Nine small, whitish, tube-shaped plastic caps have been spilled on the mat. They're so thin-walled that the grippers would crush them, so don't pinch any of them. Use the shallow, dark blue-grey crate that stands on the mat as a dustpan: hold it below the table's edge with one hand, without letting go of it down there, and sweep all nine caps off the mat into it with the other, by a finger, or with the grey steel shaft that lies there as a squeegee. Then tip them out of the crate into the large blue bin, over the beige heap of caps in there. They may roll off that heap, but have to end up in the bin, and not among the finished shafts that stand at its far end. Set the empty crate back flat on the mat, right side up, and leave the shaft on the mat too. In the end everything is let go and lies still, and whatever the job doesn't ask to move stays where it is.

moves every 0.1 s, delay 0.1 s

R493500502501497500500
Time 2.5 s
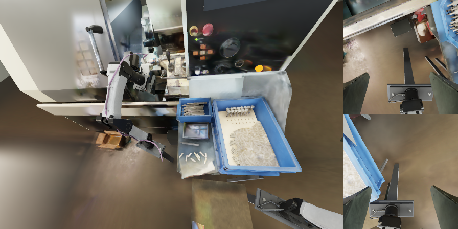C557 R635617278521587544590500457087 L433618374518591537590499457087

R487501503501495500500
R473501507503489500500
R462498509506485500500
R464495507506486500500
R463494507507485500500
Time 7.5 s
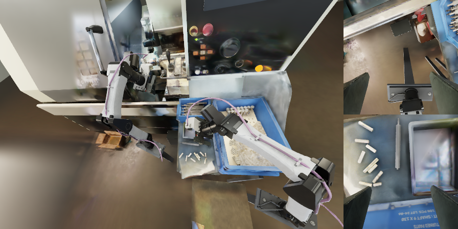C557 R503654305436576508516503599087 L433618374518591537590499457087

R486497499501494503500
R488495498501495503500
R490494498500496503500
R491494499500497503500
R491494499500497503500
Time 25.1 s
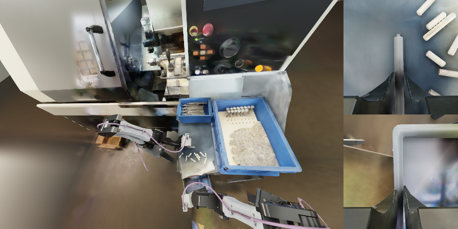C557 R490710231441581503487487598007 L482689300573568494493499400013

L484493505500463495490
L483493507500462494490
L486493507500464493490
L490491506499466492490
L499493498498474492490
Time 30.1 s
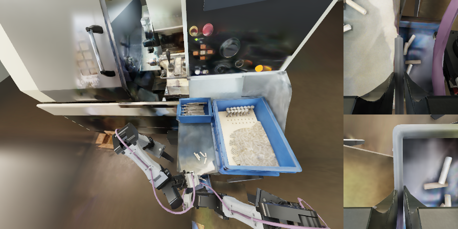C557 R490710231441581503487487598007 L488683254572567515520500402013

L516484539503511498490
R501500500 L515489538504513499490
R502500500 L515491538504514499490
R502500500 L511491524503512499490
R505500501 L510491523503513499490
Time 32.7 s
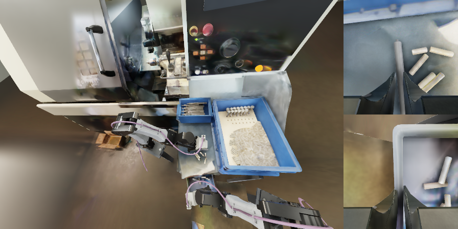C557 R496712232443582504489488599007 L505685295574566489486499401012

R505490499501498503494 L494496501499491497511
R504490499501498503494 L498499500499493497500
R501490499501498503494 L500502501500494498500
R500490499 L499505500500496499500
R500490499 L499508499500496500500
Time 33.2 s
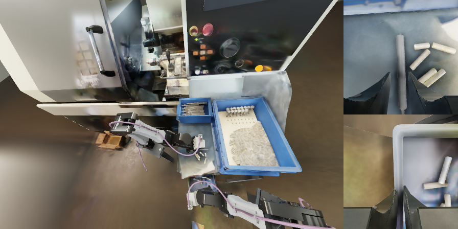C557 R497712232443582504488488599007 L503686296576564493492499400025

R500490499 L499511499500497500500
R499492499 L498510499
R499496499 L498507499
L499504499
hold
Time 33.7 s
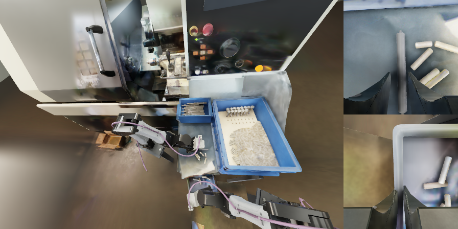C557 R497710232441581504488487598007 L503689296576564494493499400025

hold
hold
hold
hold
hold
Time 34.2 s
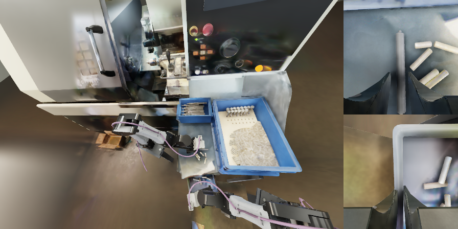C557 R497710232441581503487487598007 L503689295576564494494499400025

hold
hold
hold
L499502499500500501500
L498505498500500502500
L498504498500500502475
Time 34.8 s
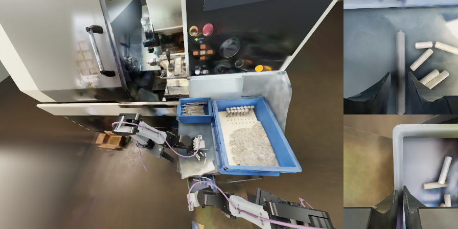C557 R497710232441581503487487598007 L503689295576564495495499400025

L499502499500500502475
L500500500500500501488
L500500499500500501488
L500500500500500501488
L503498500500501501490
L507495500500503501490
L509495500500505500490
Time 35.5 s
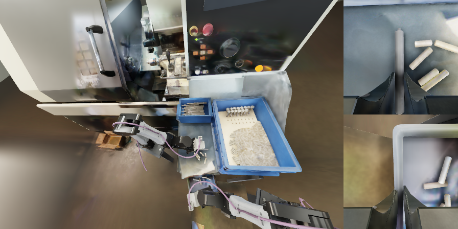C557 R497710232441581503487487598007 L502690295575565495495499400012

L512495500500506500490
L514495501500508499490
L514497501500508499490
L512499501500509498490
L510499500501507498490
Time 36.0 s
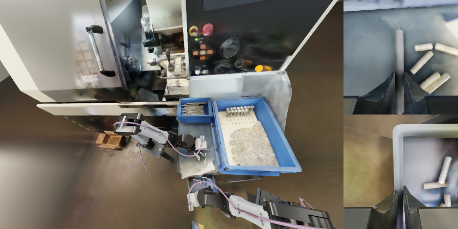C557 R497710232441581503487487598007 L505690295574566492491498400013

L507499500501505499490
L505499500501504500490
L505499500500504500490
L505499500500503500490
L505499500500503500490
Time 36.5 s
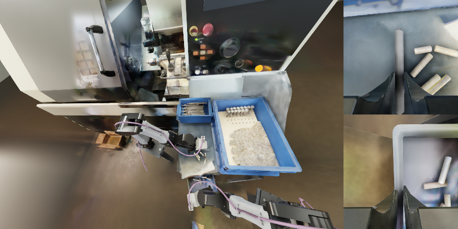C557 R497710232441581503487487598007 L506690295575566490488499401013

L504499501
L503499501
hold
hold
hold
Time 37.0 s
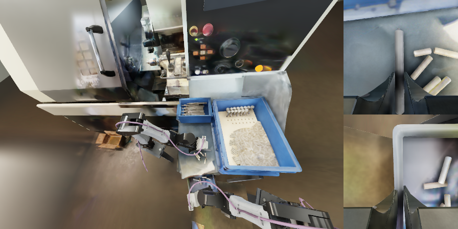C557 R497710232441581503487487598007 L507690295574566488485499401013

hold
L500500497
L499501494
L499502489501500499490
L498502485
L497502481
L495503480
L495502480
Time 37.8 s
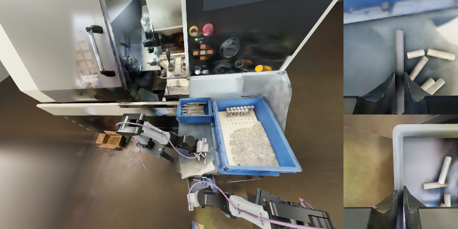C557 R497710232441581503487487598007 L507690292575565489484501401013

L495502480
L495502480497498501490
L495501480497498501490
L494501479497498501490
L494500479497498501490
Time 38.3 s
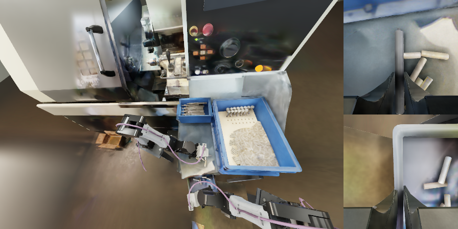C557 R497710232441581503487487598007 L506690286575565489484502401013

L495500479498498500490
L495499479498498500490
L496499479498498500490
L496499480497498500490
L497499480497498500490
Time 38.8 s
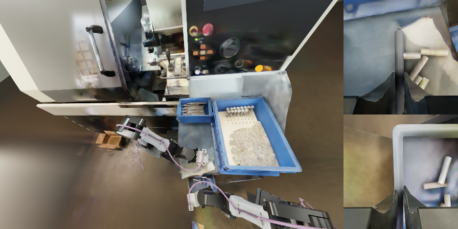C557 R497710232441581503487487598007 L505690279575566489483502401013

L497499480497498500490
L496500479497497500490
L496500479498497500490
L496500480498495500490
L496500481498494500490
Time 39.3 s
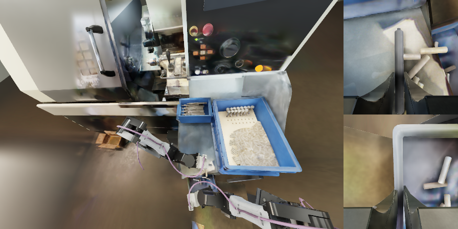C557 R497710232441581503487487598007 L504690272574566488483502402013

L496499481497493499490
L495500481497492499490
L495500482497491499490
L496499482497490499490
L496500482497489500490
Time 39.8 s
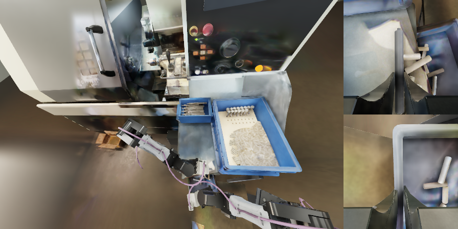C557 R497710232441581503487487598007 L503690265575566494490503401013

L496499481497489499490
L496499481497490499490
L496499481496490499490
L496499480496492498490
L495499479496493498490
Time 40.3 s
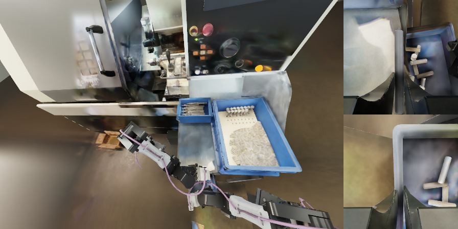C557 R497710232441581503487487598007 L502690259575566503500504400013

L495499478496494498490
L495499479496494498490
L496499481496494498490
L496499482497495498490
L498492487497496498490
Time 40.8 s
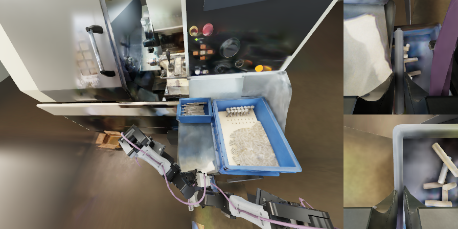C557 R497710232441581503487487598007 L501691253574567505504503400013

L499484491496496498490
L502465501496497495490
L502452509495499494490
L500454522495501493490
L499465533496502493490
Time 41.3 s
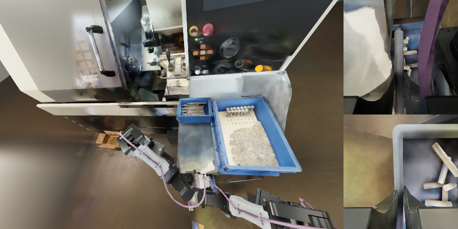C557 R497710232441581503487487598007 L499686254572569505504503400013

L492483544499503496490
L492493531500504498490
L492493528500505497490
L492491530499506497490
L490492540499506497490
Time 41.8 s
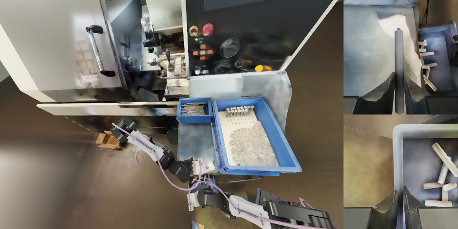C557 R497710232441581503487487598007 L497682268574567501501501400013

L493491528499505497490
L493494525499507497490
L491496528499508497490
L490498536499507497490
L492496524500507497490
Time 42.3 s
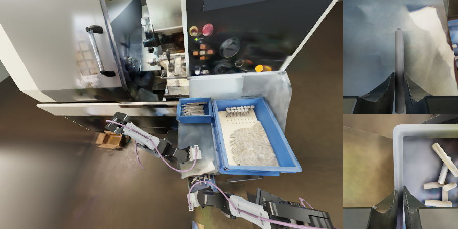C557 R497710232441581503487487598007 L494681283574568498497500400013

L494503513499507497490
L495509507499506497490
L494513509499504498490
L494513508500503498490
L494512506500503499490
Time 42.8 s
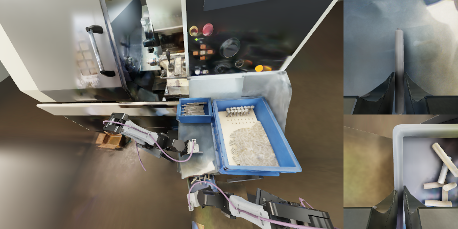C557 R497710232441581503487487598007 L493685291575566494493500400013

L494510504
L496509503
L497508501
L496509501
L496509501
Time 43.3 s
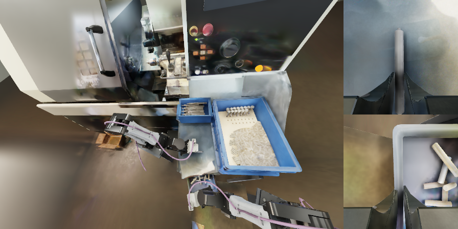C557 R497710232441581503487487598007 L493688292575566493491500400013

L496508501
L496505501
L496502501
L495502501
L495502501
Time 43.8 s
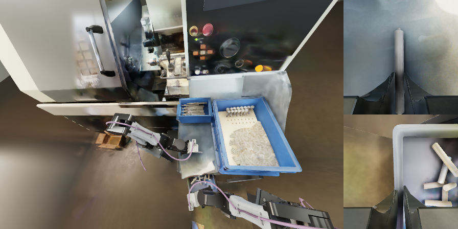C557 R497710232441581503487487598007 L493690292575566493490500400013

L495502501
L495502501
L496501501
L496501501
L496501501
L497501501
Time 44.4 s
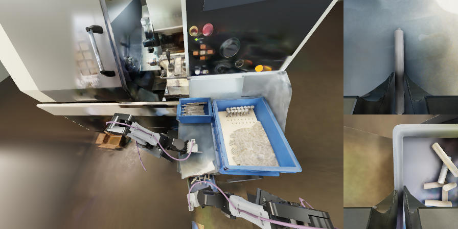C557 R497710232441581503487487598007 L492690292576565492490500400013

hold
hold
hold
R501500494 L499501500500500500523
R502500488 L500501500500500500523
R505500475499501499494 L500500500500500500518
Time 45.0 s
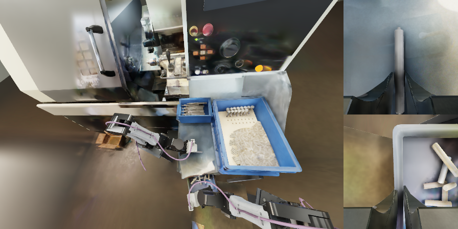C557 R497710232441581503487487598007 L492690292576565493491500400025

R508500463
R509501472
R510493476500503499494
R510485477501504499494
R509485481501504499494
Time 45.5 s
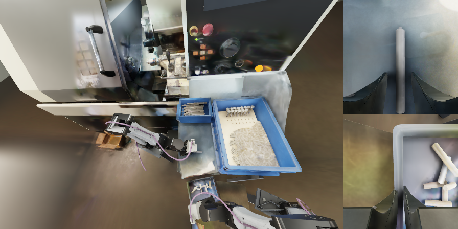C557 R498707218441581501485488598007 L492690292576565493491500400034

R505476489501503500494 L501496499
R506470499501504498494 L501492499
R501460502501503500494 L501488499
R491465501501502504494 L504488498
R488454500497507507494 L507473497
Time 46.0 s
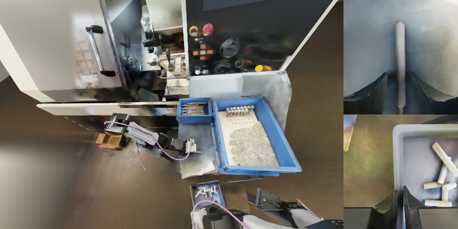C557 R502697215443582502487489598007 L490690293574567493491500400034

R494446501494512506494 L510457497499500497500
R495433503491517508494 L507441489498501495507
R490424505489520512494 L507429481498502493507
R492433507489520512494 L497440473498504494520
R496446510490519509494 L491453470498503496516
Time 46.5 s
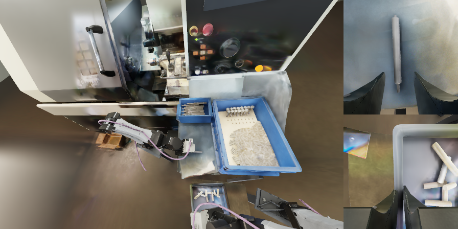C557 R502673215437578503501497600007 L485679290568573491486501401044

R500455511491518507494 L486464471499502498509
R499470509494513505494 L496470480498499497500
R499467510494513506494 L496469480498498496516
R501464512494514505494 L490470477498499497516
R502457515493515506494 L484469470498501498509
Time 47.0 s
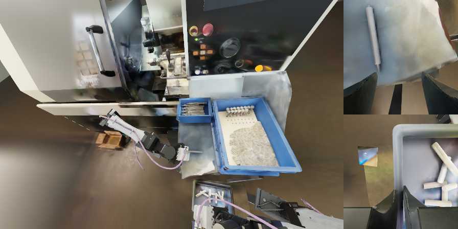C557 R503658218433574506518508598007 L475672280561578487478501403067

R498464512495512507494 L495471478497498496500
R500464513495513507494 L497472480497497496511
R506466515494514505494 L495475481498497497511
R507461519494516506494 L492475477498499498506
R507456521494517508494 L496478480497498497500
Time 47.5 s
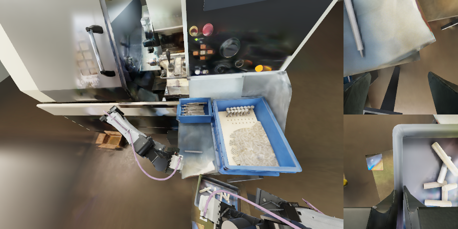C557 R507643224429570512534518592007 L466667271556582485471502404082

R508456523494517508494 L500480484496497496500
R509460523494517508494 L502481487497497496500
R510463525494517508494 L505483491497497496500
R513465527493517507494 L508483492497497495500
R513468527494516506494 L508485494498497495500
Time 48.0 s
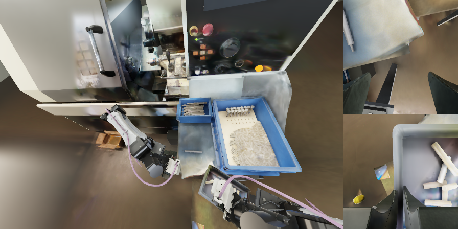C557 R511629232427565521549528583007 L463666268554582484471500404082

R513470527493515507494 L508485494498497495500
R514472528493515508494 L509485495498497495500
R514475527493514507494 L509484495498498495500
R515477528494513507494 L507488496498498496500
R515480530494513507494 L504493498
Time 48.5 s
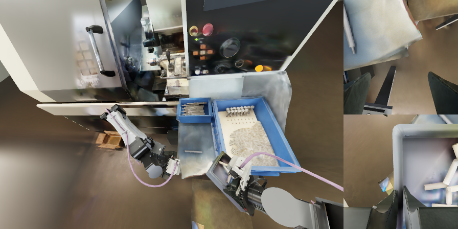C557 R519619245428560534563538567007 L464663267557581484473500404082

R516482530494513507494 L502497499
R516484531494512507494 L501498499
R517486532494512507494
R518487533494511507494
R510491520495506505494
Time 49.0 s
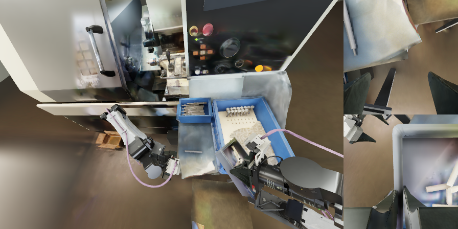C557 R528613260432556546573548549007 L465662267558580484474500403082

R509492521495506506494
R511493526495507506494
R516493535495510507494
R508494525496506505494
R507496526496506506494
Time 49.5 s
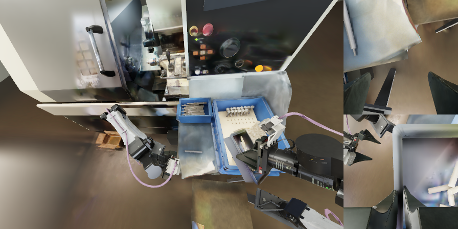C557 R536611272436554554576555536007 L465662267558580484474500403082

R510497530495508508494
R515498536495510509494
R517502536494511511494
R518505535493511512494
R514510527492508511494
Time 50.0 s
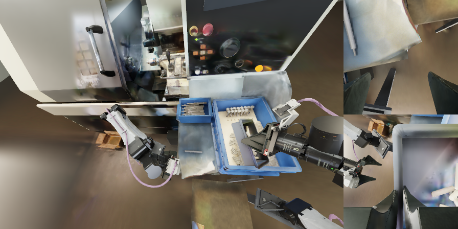C557 R545607286439546565573564524007 L465662267558580484474500403082

R515514525491508513494
R517515526492510516494
R521516524492511519494
R521515519492511521494
R520512512494510523494
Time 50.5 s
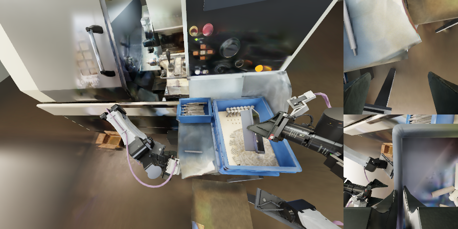C557 R557610299445535576561579508007 L465662267558580484474500403082

R519511508495509524494
R518513503495508525494
R517514500494507526494
R516514498495507527494
R515513497496506527494
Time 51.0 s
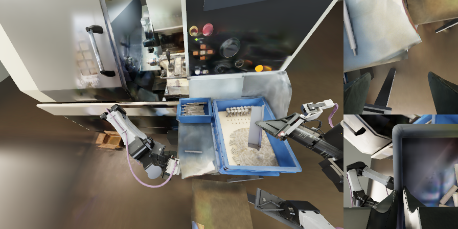C557 R566612302449517584539592505007 L465662267558580484474500403082

R515511496496506527494
R515511496497506527494
R515508495498506527494
R516508495499506527494
R517505496500507526494
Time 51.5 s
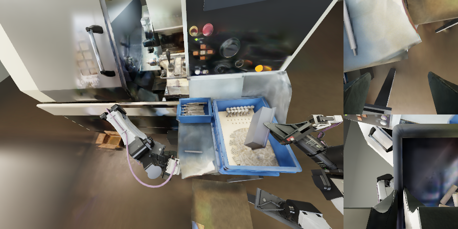C557 R573613299456493589511599512007 L465662267558580484474500403082

R518504497500508526494
R519501497502509526494
R520499497504509526494
R520498497504510525494
R518499499503509522494
